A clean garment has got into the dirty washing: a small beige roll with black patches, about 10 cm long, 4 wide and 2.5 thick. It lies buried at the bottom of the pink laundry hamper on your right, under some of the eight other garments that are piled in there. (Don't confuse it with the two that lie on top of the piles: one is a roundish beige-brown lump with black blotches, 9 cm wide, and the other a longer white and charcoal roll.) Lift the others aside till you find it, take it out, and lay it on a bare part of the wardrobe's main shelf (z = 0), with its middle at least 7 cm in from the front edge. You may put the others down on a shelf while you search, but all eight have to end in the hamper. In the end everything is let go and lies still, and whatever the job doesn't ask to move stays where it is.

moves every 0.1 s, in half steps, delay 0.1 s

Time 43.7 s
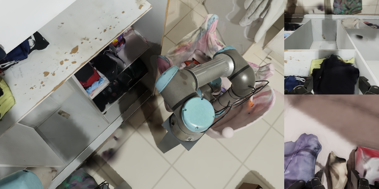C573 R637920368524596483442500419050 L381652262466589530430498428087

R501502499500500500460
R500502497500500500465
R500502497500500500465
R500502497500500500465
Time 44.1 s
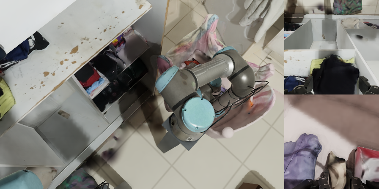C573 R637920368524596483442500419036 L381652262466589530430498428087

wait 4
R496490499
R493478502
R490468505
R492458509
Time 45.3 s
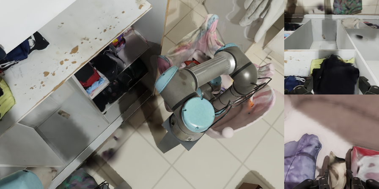C573 R635915369523596483442500419035 L381652262466589530430498428087

R492450509
R492452509
R495464509
R497474506
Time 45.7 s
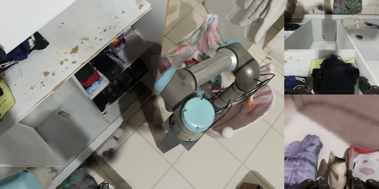C573 R634909370524596483442500419035 L381652262466589530430498428087

R499484504
R500492503
R503494503
R503496503
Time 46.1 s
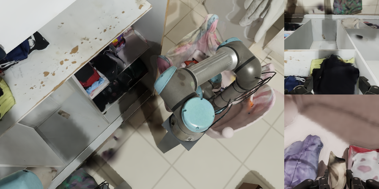C573 R633907370524596483442500419035 L381652262466589530430498428087

R504498501
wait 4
R499492504499498501490
R491466519497494503490
R478428539493486505490
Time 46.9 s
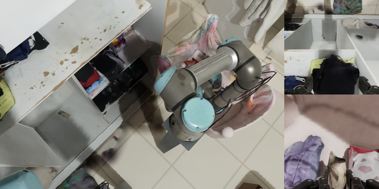C573 R634906371524596483442500419035 L381652262466589530430498428087

R457380561491476508490
R434332577485466511490
R404284586482458511490
R416322567485464511490
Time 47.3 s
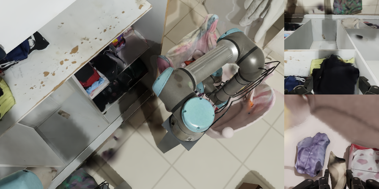C573 R630894377523596482449496414035 L381652262466589530430498428087

R390294560482460511490
R362270546479456511490
R384312531484464509490
R356284514481458510490
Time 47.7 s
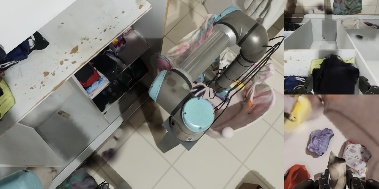C573 R618869385522595478465487407035 L381652262466589530430498428087

R334266491479454508490
R363312485483462507490
R343298462481460507490
R338296438481458507490
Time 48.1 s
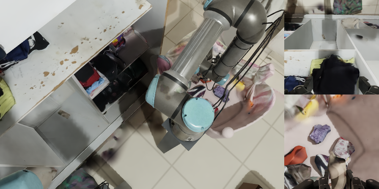C573 R600843387523594475482479404035 L381652262466589530430498428087

R371342444485466505490
R367340427483466504490
R376354416483468504490
R386368414485470502490
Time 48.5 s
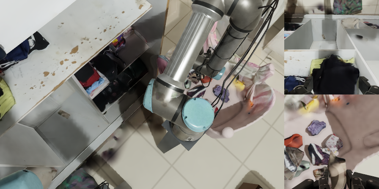C573 R584822380525593472497472404035 L381652262466589530430498428087

R409394424487476502490
R439430445492484503490
R464458465495490503490
R480480480496494502490
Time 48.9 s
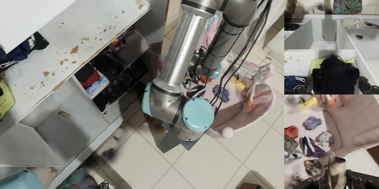C573 R572808372527592470507467406035 L381652262466589530430498428087

R491490489
R494496495
R496498496
R497500497
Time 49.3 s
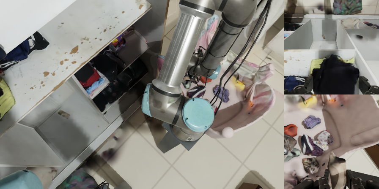C573 R571806370527591469509466406035 L381652262466589530430498428087

hold
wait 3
R499496504
R492486512502496504490
R483468525505490510490
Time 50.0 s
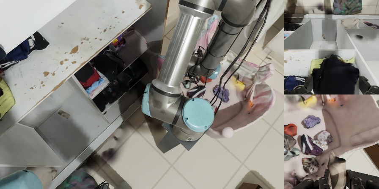C573 R570806370527591469510466407035 L381652262466589530430498428087

R471444541508482515490
R456420555511472521490
R440394564514464526490
R423372571517456532490
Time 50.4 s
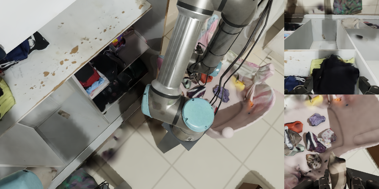C573 R567800374524593473517469407035 L381652262466589530430498428087

R408350570519450536490
R390334566522444538490
R376320555526438540490
R362310540529432539490
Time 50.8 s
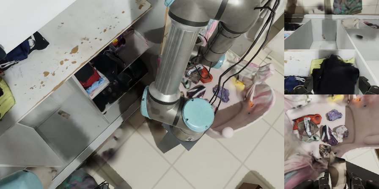C573 R557784383514598484539480410035 L381652262466589530430498428087

R353306524532430539490
R346306504533426538490
R343310486535426536490
R342318469534426533490
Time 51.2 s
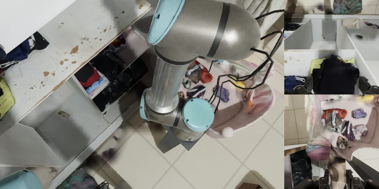C573 R540760387500600499565499424035 L381652262466589530430498428087

R347330455536430532490
R354346445536432529490
R365364438533438526490
R380382436531444522490
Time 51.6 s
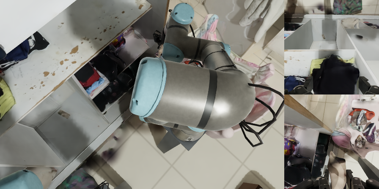C573 R522740382485598511583519448035 L381652262466589530430498428087

R397402441527452518490
R418424448522462514490
R441446461518472510490
R462466474510482507490
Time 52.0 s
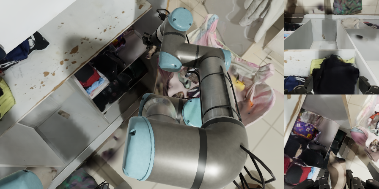C573 R509727375474595518590531469035 L381652262466589530430498428087

R478482486507490504490
R488490492503494503490
R496496496
hold
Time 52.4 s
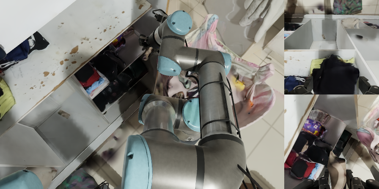C573 R505724373471594520591534475035 L381652262466589530430498428087

hold
hold
hold
hold
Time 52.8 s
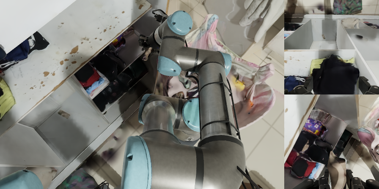C573 R505724373470593520591534476035 L381652262466589530430498428087

R493496510504494498490
R475484531512478492490
R440466564526452486490
R394450598541426478490
R338440624555402474490
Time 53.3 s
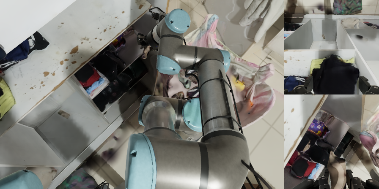C573 R502722376471593522593533485035 L381652262466589530430498428087

R281438631565386472490
R313452601553408477490
R280460588556408480490
R266468564554412484490
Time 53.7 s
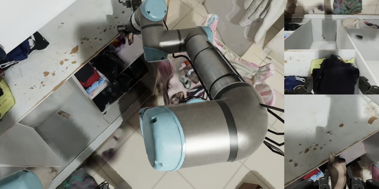C573 R482715390470590531593520531035 L381652262466589530430498428087

R260476546553416486490
R293482527545430489490
R352490513531452493490
R410494505520472496490
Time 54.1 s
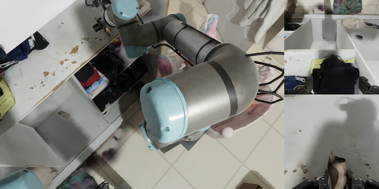C573 R456712397463585538577505563035 L381652262466589530430498428087

R451496501510486498490
R475498501506494500490
R487498502
R493500502
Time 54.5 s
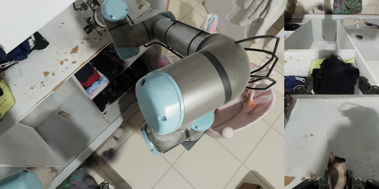C573 R448712397461583539571500570035 L381652262466589530430498428087

hold
hold
hold
hold
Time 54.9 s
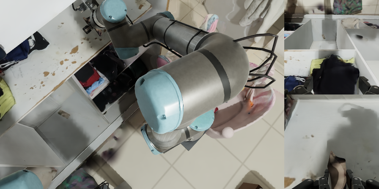C573 R447712397461583540571500570035 L381652262466589530430498428087

hold
R497510503
R493520507
R489530512
R485538514
R484540515
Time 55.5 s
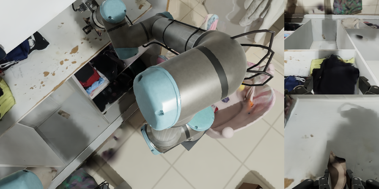C573 R446714398461583540571500570035 L381652262466589530430498428087

R484542515
R484544515
R485538514
R491528510500500500522
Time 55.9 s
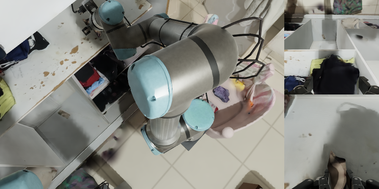C573 R444719400461583540571500570035 L381652262466589530430498428087

R495518506500500500522
R497510503500500500522
R499504501500500500522
R500502500500500500519
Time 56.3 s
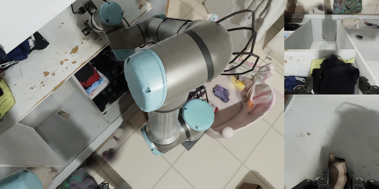C573 R443721401461583540571500570047 L381652262466589530430498428087

hold
hold
hold
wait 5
R507494493499500499516
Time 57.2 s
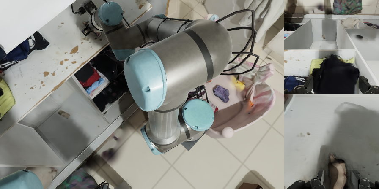C573 R443721401461583540571500570057 L381652262466589530430498428087

R513486485500500500516
R519478479500500500516
R524472476500500500516
R527470476
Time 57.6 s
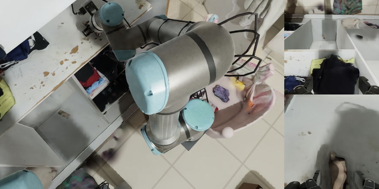C573 R445720400461583540571500570071 L381652262466589530430498428087

R528470474
R530470473
R524474476
R524474476500500500515
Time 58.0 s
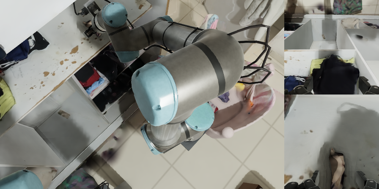C573 R448717396461583540571500570073 L381652262466589530430498428087

R525472474500500500515
R527472476500500500515
R528470474500500500515
R530470473
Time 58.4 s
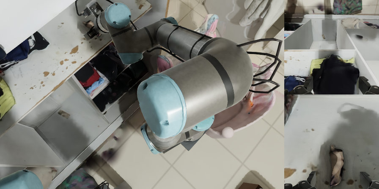C573 R451714393461583540571500570086 L381652262466589530430498428087

R530470473
R528470471
R524472476
R519480482
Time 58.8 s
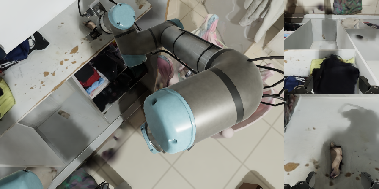C573 R454710390461583540571500570088 L381652262466589530430498428087

R512486489
R507492495
R504496498
hold
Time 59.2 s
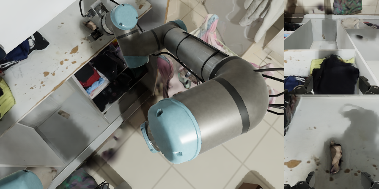C573 R456708388461583540571500570088 L381652262466589530430498428087

hold
hold
hold
hold
